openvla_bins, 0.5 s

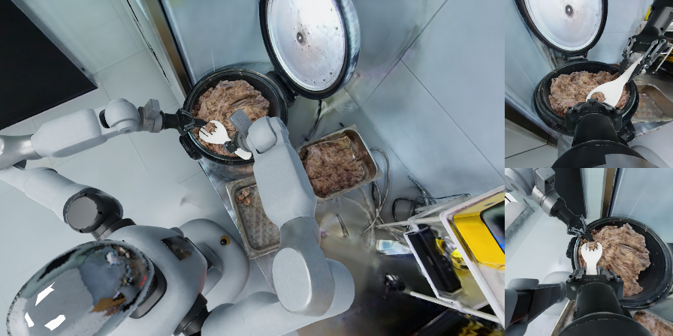R -84 -91 946, -40 -5 91, 68 -68 26, 35. L -164 -164 1015, 78 -4 63, 26 93 -25, 0. Camera 1219, 0 -27 -96

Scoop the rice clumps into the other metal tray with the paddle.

132 133 134 141 115 132 0 131 127 111 128 128 128 0
